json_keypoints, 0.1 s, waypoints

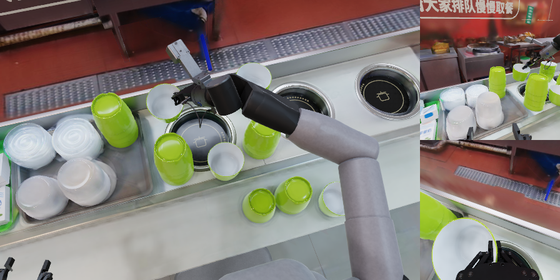R 629 16 262, 59 32 -74, 36 -93 -12, 5. L 261 426 354, 89 -36 -27, -38 -93 0, 70. Camera 121 76 1047, 39 -12 -91, -30 -96 0
{"right": {"points": [558.7, -22.8, 351.5, 624.7, 27.4, 263.9, 633.5, 4.6, 260.9]}, "left": {"points": [153.7, 468.9, 386.6, 243.7, 383.7, 353.7, 277.7, 467.5, 353.6]}}

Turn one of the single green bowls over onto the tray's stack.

{"right": {"points": [539.3, -25.4, 377.8, 615.9, 28.3, 302.1, 624.5, 10.3, 300.7]}}
